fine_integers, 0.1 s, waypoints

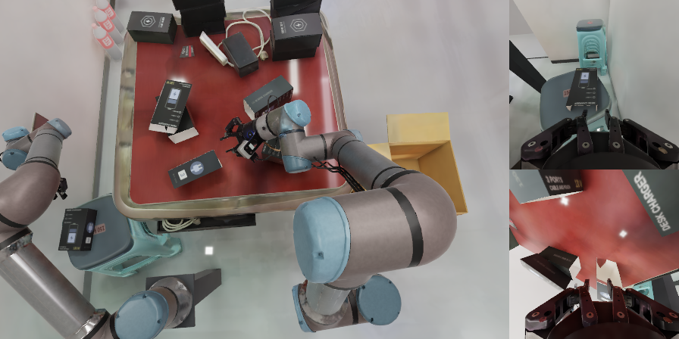R 501 75 123, 2 76 -65, -87 -31 -39, 41. L 426 836 -114, -60 -1 -80, 7 100 -7, 40. Camera 145 -33 1008, 28 2 -96, -8 -100 -4
50083,7477,12270,-20126,11902,5160,4053,42593,83568,-11411,-1134,-24904,537,3993

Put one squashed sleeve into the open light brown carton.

50491,9134,10976,-20197,11715,5235,3994,42650,83668,-11355,-935,-24918,568,4009
